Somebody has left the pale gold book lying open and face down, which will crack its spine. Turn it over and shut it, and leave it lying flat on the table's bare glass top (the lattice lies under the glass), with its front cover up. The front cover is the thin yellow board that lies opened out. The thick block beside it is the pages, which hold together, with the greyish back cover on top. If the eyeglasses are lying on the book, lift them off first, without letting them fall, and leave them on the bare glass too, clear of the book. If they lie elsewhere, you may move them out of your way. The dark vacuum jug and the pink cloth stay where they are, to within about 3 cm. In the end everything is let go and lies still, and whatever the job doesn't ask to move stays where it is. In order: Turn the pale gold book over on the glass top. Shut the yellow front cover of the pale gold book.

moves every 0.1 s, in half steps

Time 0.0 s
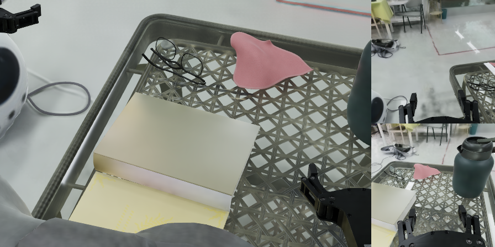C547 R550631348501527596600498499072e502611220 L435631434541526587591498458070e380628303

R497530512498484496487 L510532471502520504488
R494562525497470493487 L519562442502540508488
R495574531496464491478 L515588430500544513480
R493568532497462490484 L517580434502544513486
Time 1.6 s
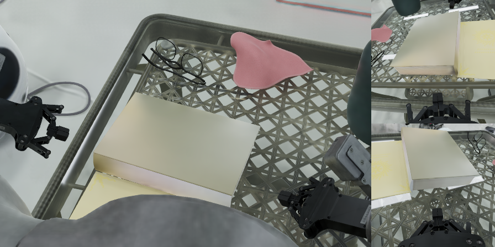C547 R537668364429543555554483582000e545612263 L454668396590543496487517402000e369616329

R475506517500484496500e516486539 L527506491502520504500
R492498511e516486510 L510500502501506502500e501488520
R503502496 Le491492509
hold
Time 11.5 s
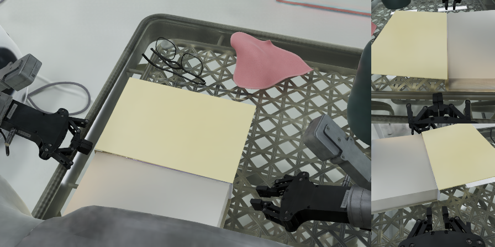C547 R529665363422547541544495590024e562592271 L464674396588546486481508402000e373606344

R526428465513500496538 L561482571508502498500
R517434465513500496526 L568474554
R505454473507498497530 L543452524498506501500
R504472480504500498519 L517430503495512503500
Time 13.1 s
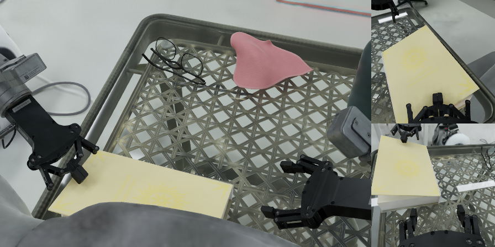C547 R533652357423545545544486589068e567581261 L465659367567547442434500425000e374590357

L494550474
L496542482
L498524492
L497516495
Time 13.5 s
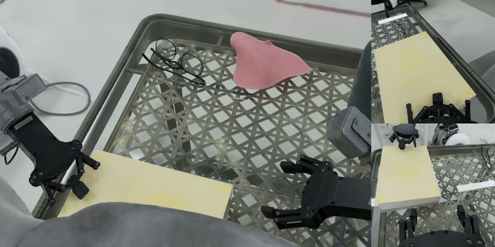C547 R533652357423545545544486589068e567581261 L465665364567546442434501425000e374592356

L491490495499498503521e486478509
L488462499499496503521e468460511
L464440508501486502540
L447434519500472500533
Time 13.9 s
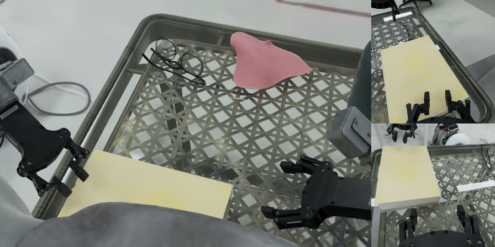C547 R533652357423545545544486589068e567581261 L461657365571547448441500419034e366585355

L419444521500466500540
L412448525500468500529
L443472516500482500517
L485490505502494499506
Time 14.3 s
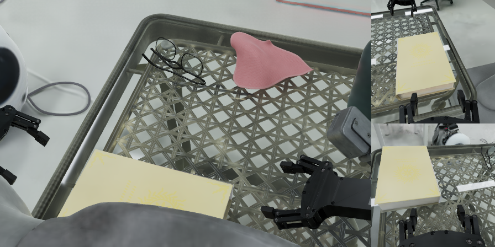C547 R533652357423545545544486589068e567581261 L447650370579548461456500410069e349578348

L505496496
hold
hold
hold
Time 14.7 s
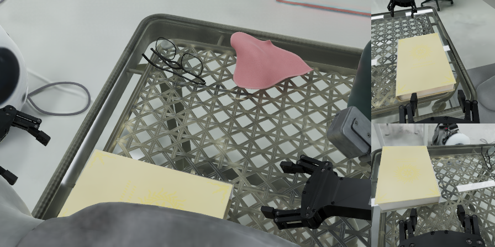C547 R533652357423545545544486589068e567581261 L448650369579548461456500410070e348578348

hold
hold
hold
hold
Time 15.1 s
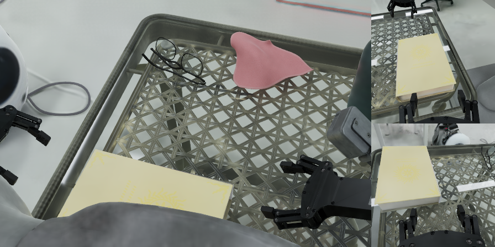C547 R533652357423545545544486589068e567581261 L448649369579547461456500410070e348578348

hold
hold
hold
hold
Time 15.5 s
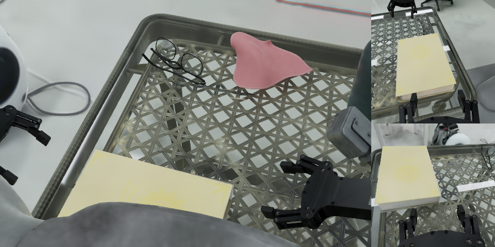C547 R533652357423545545544486589068e567581261 L448649369579547461456500410070e348578348

hold
hold
hold
hold
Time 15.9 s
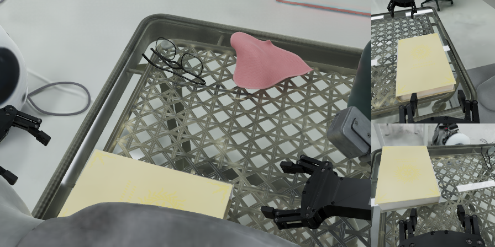C547 R533652357423545545544486589068e567581261 L448649369579547461456500410070e348578348

done
